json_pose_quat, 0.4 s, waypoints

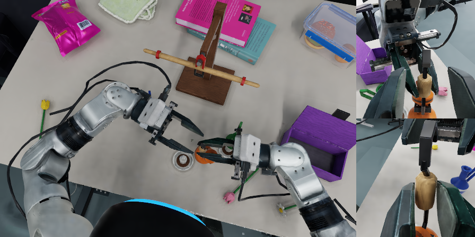R 235 -24 170, -10 99 -14, 99 11 10, 15. L 236 -2 203, -26 -96 -12, -95 27 -16, 34. Camera 88 -9 693, 36 9 -93, 25 -97 0
{"right": {"position": [0.235, -0.024, 0.170], "rotation": [0.463, -0.478, -0.584, -0.465], "gripper": 0.015}, "left": {"position": [0.236, -0.002, 0.203], "rotation": [0.491, 0.405, -0.629, 0.446], "gripper": 0.034}}

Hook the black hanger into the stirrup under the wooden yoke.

{"right": {"position": [0.248, -0.019, 0.171], "rotation": [0.438, -0.514, -0.545, -0.497], "gripper": 0.000}, "left": {"position": [0.230, 0.056, 0.207], "rotation": [0.467, 0.462, -0.551, 0.514]}}
